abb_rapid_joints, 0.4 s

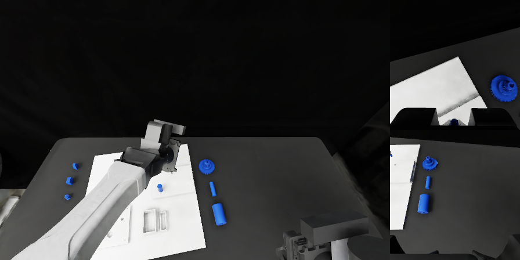R joints 12 57 53 -43 2 2, 254 -201 165, 68 11 -72, 15 -99 -1, 49. L joints -17 125 105 -30 0 0, 522 87 81, 62 -20 -76, -30 -95 0, 9. Camera 217 17 621, 65 -3 -76, -2 -100 2
T_ROB_R: MoveAbsJ [11.5,56.6,53.4,-43.2,1.8,2.4], vmax, fine, tool0;
T_ROB_R: g_MoveTo 49.3;
T_ROB_L: MoveAbsJ [-17.3,124.7,104.8,-29.5,0.2,0.2], vmax, fine, tool0;
T_ROB_L: g_MoveTo 9.5;

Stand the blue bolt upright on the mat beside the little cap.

T_ROB_R: g_MoveTo 49.1;
T_ROB_L: MoveAbsJ [-17.3,122.3,103.9,-30.7,0.4,0.0], vmax, fine, tool0;
T_ROB_L: g_MoveTo 0.0;
